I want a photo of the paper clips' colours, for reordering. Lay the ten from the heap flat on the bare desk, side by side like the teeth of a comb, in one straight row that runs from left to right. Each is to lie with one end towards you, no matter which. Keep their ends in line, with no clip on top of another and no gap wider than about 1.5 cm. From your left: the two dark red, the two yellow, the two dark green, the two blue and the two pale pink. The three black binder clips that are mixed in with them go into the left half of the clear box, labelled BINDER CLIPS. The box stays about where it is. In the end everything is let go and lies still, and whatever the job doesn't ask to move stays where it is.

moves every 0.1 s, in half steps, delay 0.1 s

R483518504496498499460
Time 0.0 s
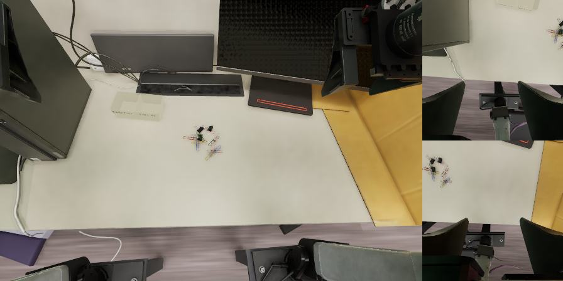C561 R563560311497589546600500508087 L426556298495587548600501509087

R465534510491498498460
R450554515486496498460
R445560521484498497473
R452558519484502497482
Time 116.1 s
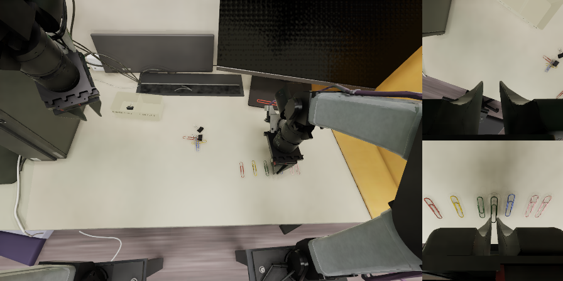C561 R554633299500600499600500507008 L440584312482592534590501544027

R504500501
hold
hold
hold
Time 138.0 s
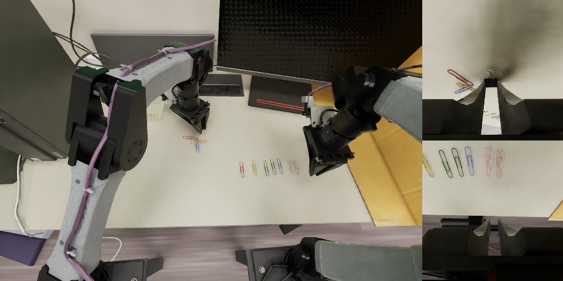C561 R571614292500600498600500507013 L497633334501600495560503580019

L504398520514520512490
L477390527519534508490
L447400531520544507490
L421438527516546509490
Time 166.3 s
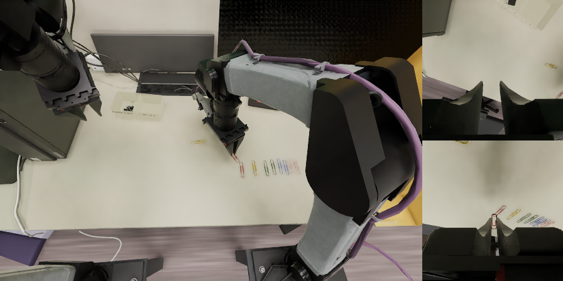C561 R522623308506600495588497547008 L440584312482592535590500544027

R565492482513560503500
R560506485513560506500
R541502493510544506500
R524508497508538507500
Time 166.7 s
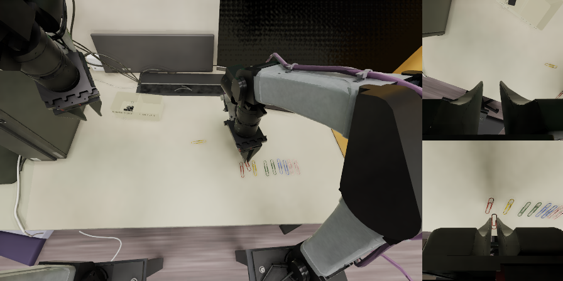C561 R532627303505600494597496523008 L440584312482592535590500544027

R508512507512534508500
R506518505509536508500
R507510504508530507500
R506508505506522505500
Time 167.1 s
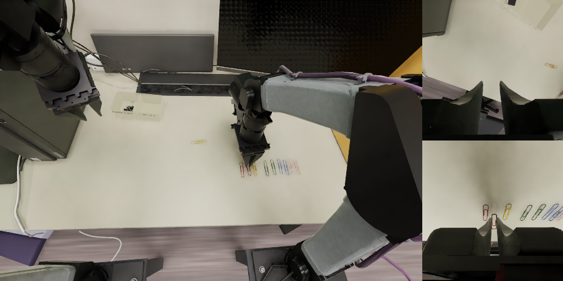C561 R533631304503600496599498511008 L440584312482592535590500544027

R506508505507516504500
R506510505506512502500
R507510504504512501500
R507512504503510503500
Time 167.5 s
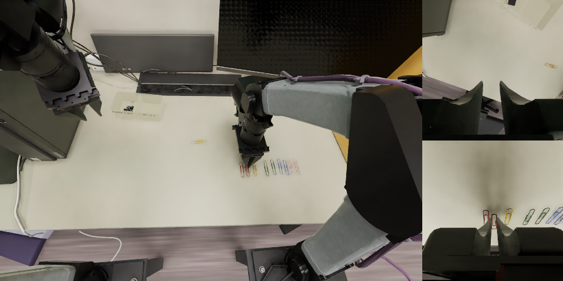C561 R533634304502600497600498508008 L440584312482592535590500544027

R509512502503510503500
R509510502503510503500
R509506502504510501500
R509506502503508500500
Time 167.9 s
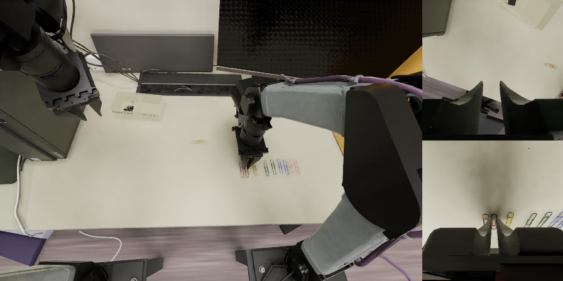C561 R533635304501600497600499508008 L440584312482592535590500544027

R509506502503508500500
R509506502503508500500
R509506502504508501500
R509506502504508501500
R507506501502508501500
R507506501503508500500
R508494507504508501500
R505482512503506500500
R508468509504506501500
R509456511504504501500
R508466515509504502500
R505476522513504503500
R505484522515502505500
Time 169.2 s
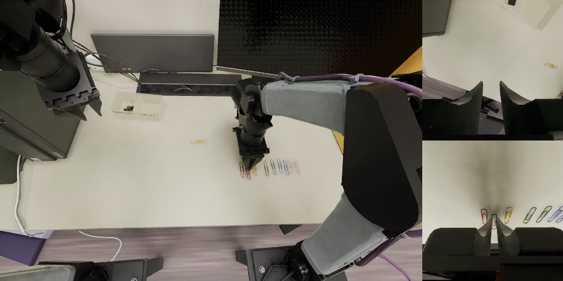C561 R533634302503600493600498508008 L440584312482592535590500544027

R507488519512502505500
R507494516512502505500
R508498512510502503500
R509498508509502502500
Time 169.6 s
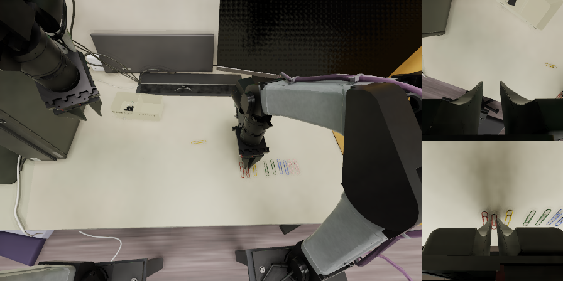C561 R533635303502600496600499509008 L440584312482592535590500544027

R510494506506504502500
R509492508506504502500
R509492508506504502500
R509492508506504502500
R509492508506504502500
R509492508506504502500
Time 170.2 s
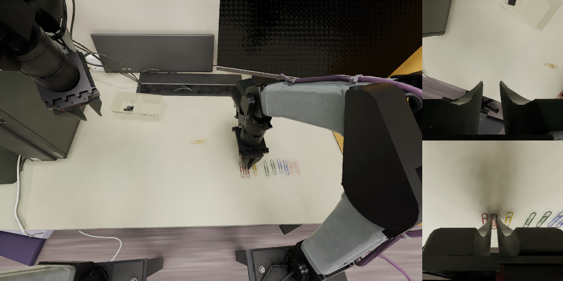C561 R533635303501600496600499508008 L440584312482592535590500544027

R508492507506502500500
R508492507506502500500
R506492505
R506492505
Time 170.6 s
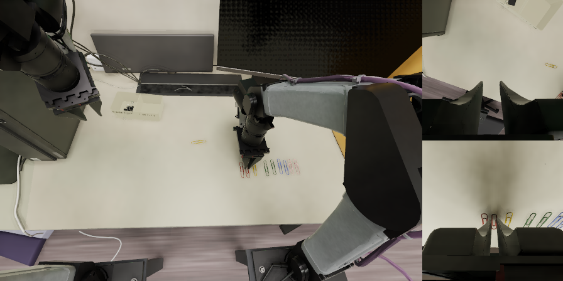C561 R533635304500600496600501507008 L440584312482592535590500544027

R506492505
R506492505
R505492504
R505492504
R505492504
R505492504
R505492504
R505492504
R503492505
R502494504
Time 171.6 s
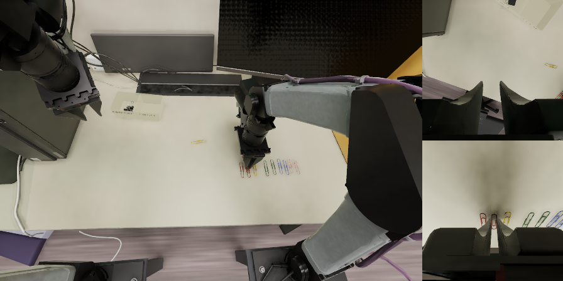C561 R534635304500600498600500507008 L440584312482592535590500544027

hold
hold
hold
R499498502500500500505
R499498502500500500505
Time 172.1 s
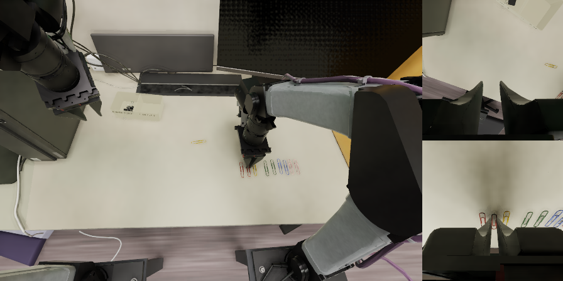C561 R534634304500600498600500507009 L440584312482592535590500544027

hold
hold
hold
hold
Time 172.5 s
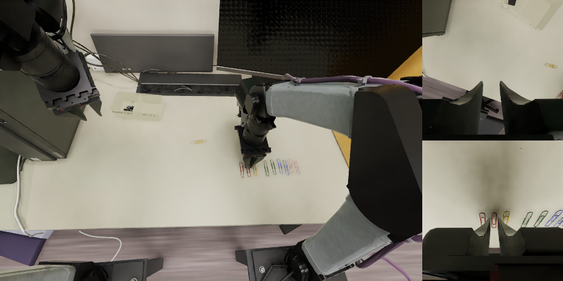C561 R534634304500600498600500507012 L440584312482592535590500544027

R496478507
R495456512499500504500
R493438518502516507517
R490432523504532511518
R478436523503544508510
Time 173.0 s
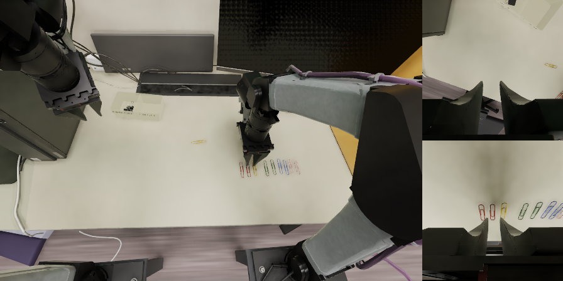C561 R535627305500600497600500503029 L440584312482592535590500544027

R465444523502552507500
R448460527500556506500
R438470529499558504500
R431482531499560504500
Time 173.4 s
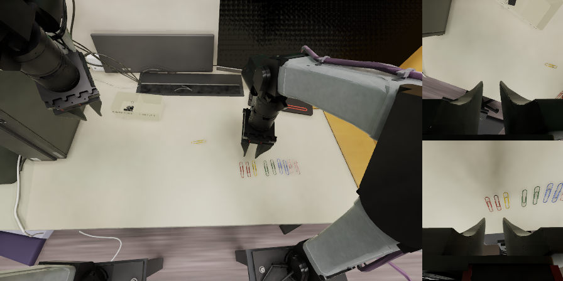C561 R532619309499600499597501478029 L440584312482592535590500544027

R425498526495558503500
R426508521490560502500
R428510520490560502500
R428510523492560501500
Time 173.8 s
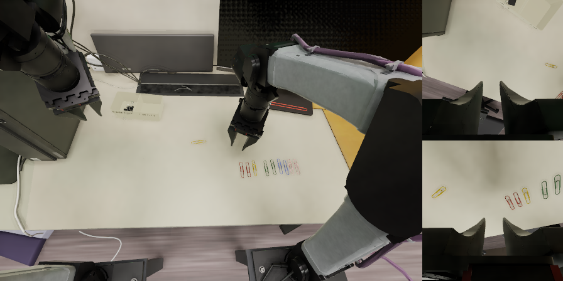C561 R522618313497600500588502453029 L440584312482592535590500544027

R427510524492560501500
R428510525492560501500
R430510524492560501500
R430512524492560501500
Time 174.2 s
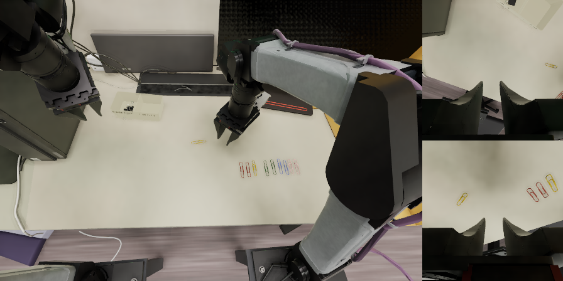C561 R513618317497600500572502431029 L440584312482592535590500544027

R428514523492560501500
R431522522492560501500
R432528521492560501500
R442542516491560498500
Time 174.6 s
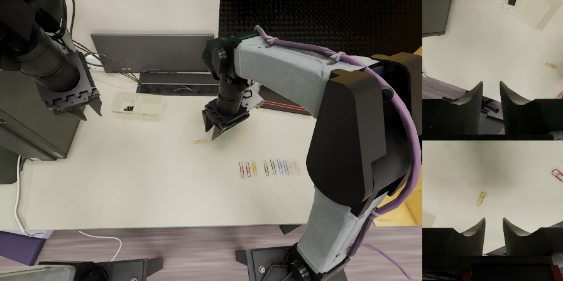C561 R504619321497600500551501414029 L440584312482592535590500544027

R449552514494560495500
R461562509497552495500
R472566508500542494500
R490568497495532490500
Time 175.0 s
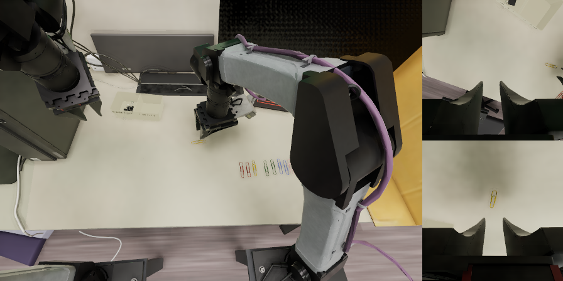C561 R498623324496600502528503404029 L440584312482592535590500544027

R499564489491522489500
R498560487491514492500
R498554487492508493500
R497554485492504493500
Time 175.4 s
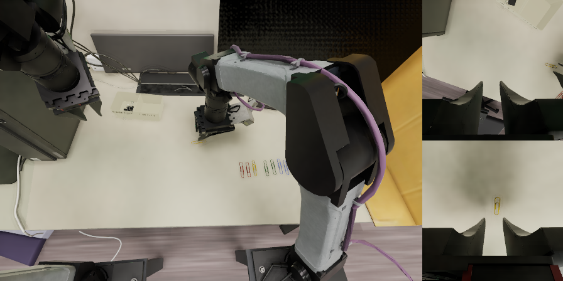C561 R498628325498600502520502402029 L440584312482592535590500544027

R497554485492502493500
R497552485492502493500
R499552483492502493500
R499550483492502493500
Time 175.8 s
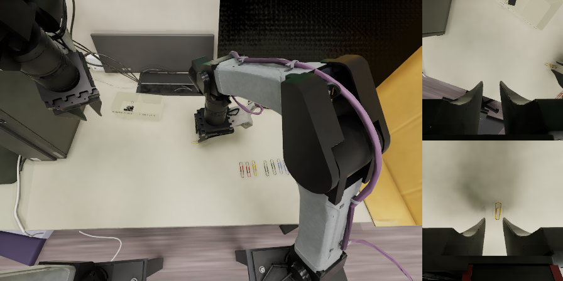C561 R498631325498600502520503402029 L440584312482592535590500544027

R497546482491502492500
R499540483492502493500
R497536485492500493500
R497534485492500493500
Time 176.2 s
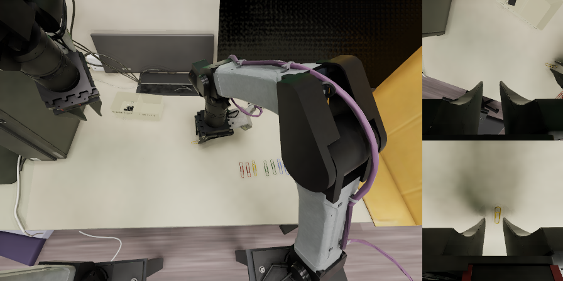C561 R498633325498600502520502402029 L440584312482592535590500544027

R497532485492500493500
R497532485492500493500
R497532485492500493500
R497532485492500493500
R497532485492500493500
R498526487494502495500
R499514492
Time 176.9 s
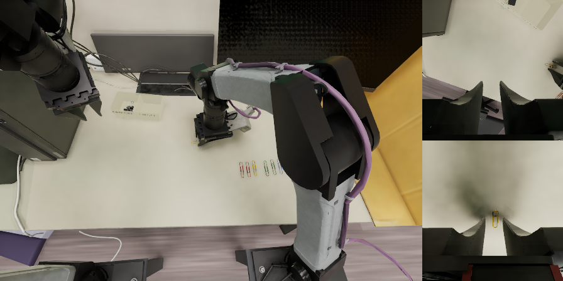C561 R498635324500600500520500402029 L440584312482592535590500544027

R499514492
R498514493497500497477
R499514492497500497477
R500514494497500497488
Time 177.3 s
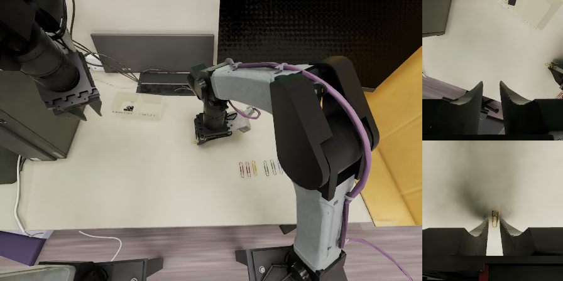C561 R497635323500600500520500402008 L440584312482592535590500544027

R501514496
R501514496
R501514496
R499492502498500496500
R496470505501502493500
R495444509504490493500
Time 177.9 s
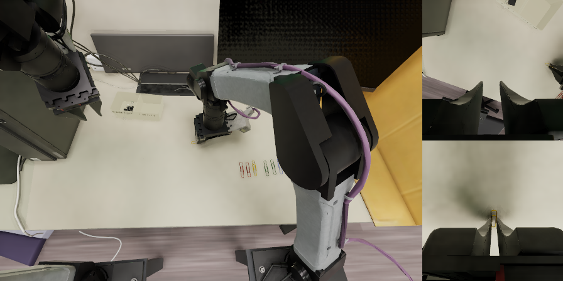C561 R498635322502600498520497402008 L440584312482592535590500544027

R491422516510478495500
R508422512508464499500
R523426504509454502500
R542436494507446504500
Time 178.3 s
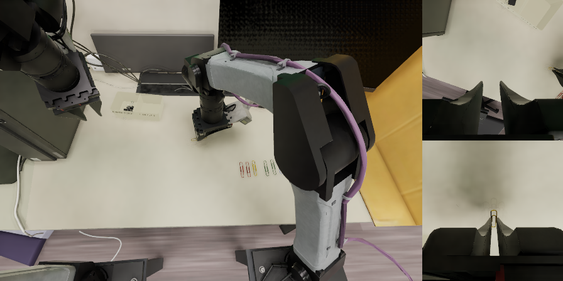C561 R499628321507600496532494405008 L440584312482592535590500544027

R553438490509444505500
R571450485507444504500
R578468477503442503500
R577476474502442501500
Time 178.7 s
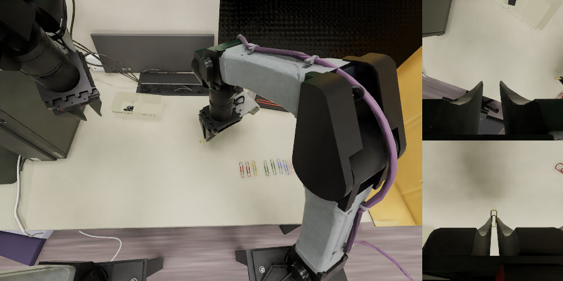C561 R507623318506600498555495416008 L440584312482592535590500544027

R575478477503440503500
R572476477505440504500
R574476479505440504500
R574476479505440504500
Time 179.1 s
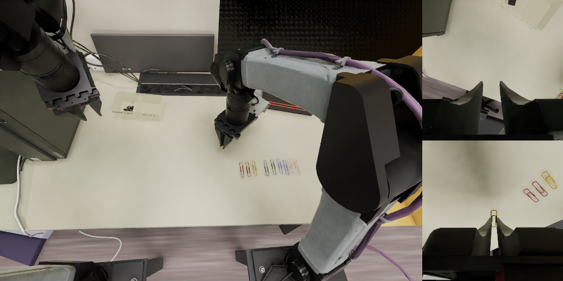C561 R518622313506600496575493434008 L440584312482592535590500544027

R574478479505440504500
R574480479505440504500
R574480479506440502500
R574484479506440502500
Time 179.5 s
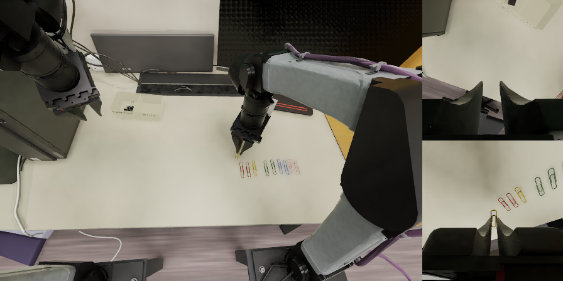C561 R529622308506600496590493456008 L440584312482592535590500544027

R574486479505440504500
R569500480503438505500
R564512484503440508500
R543508490503454508500
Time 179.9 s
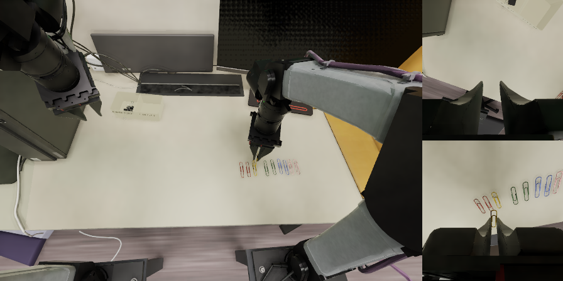C561 R540624304505600496598494482008 L440584312482592535590500544027

R525512495503460508500
R509516502507464511500
R504520501504468511500
R504518498502474510500
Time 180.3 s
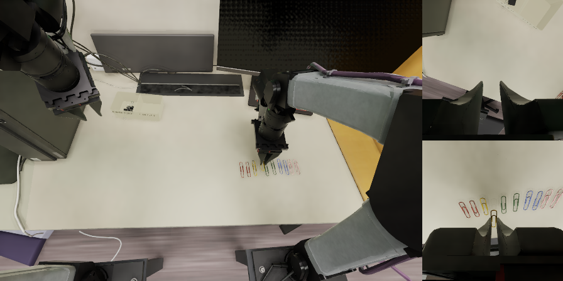C561 R544628303505600497600495499008 L440584312482592535590500544027

R503516500502482510500
R501516498501490508500
R501518498499494507500
R501518498499496507500
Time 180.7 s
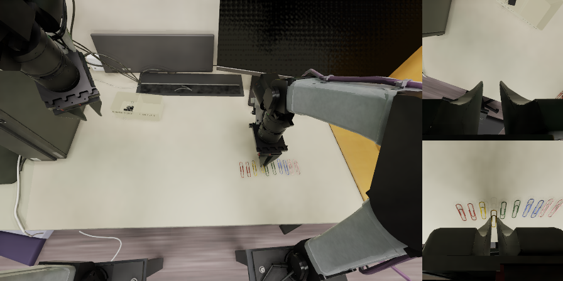C561 R544631304503600499600497506008 L440584312482592535590500544027

R501520498498498506500
R501518498
R501514498
R501508498
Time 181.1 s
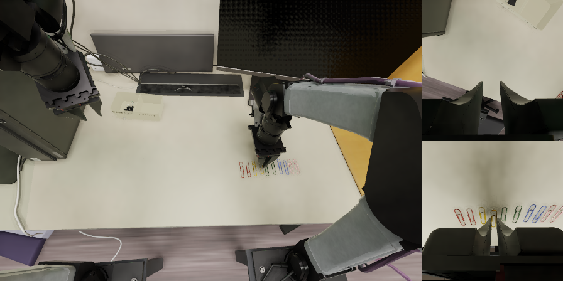C561 R544633304503600498600497507008 L440584312482592535590500544027

hold
hold
hold
R500502500500500506504
hold
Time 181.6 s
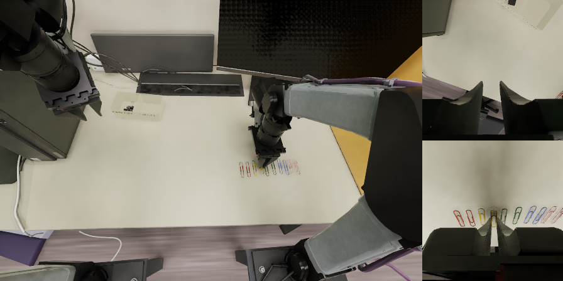C561 R544634304502600498600498507009 L440584312482592535590500544027

hold
hold
hold
hold
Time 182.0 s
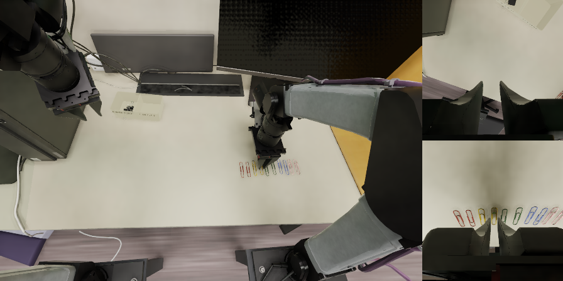C561 R544634303501600498600499507011 L440584312482592535590500544027

R499476507
R498454511
R502420513504500501538
R505394515509500502539
